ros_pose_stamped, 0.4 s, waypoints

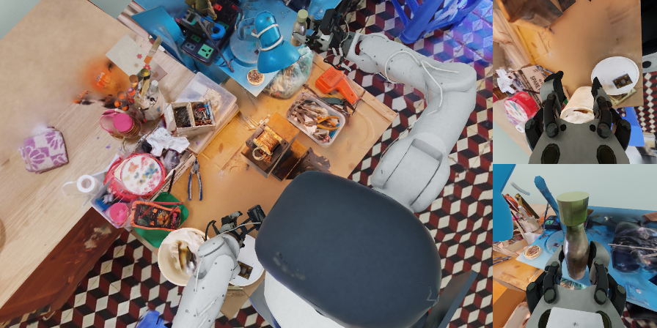R 442 -552 309, 97 25 -8, 24 -97 -3, 46. L 230 49 224, 8 -40 -91, -89 38 -24, 50. Camera 206 38 1420, 10 -13 -99, -80 -60 0
right_pose: {position: {x: 0.4422, y: -0.5525, z: 0.3086}, orientation: {x: -0.729, y: -0.081, z: -0.673, w: 0.094}}
right_gripper: {position: 0.0457}
left_pose: {position: {x: 0.2299, y: 0.0495, z: 0.2235}, orientation: {x: 0.522, y: -0.827, z: 0.193, w: 0.076}}
left_gripper: {position: 0.0498}

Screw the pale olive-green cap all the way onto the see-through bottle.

right_pose: {position: {x: 0.4669, y: -0.5692, z: 0.3102}, orientation: {x: -0.725, y: -0.076, z: -0.680, w: 0.080}}
right_gripper: {position: 0.0010}
left_gripper: {position: 0.0504}
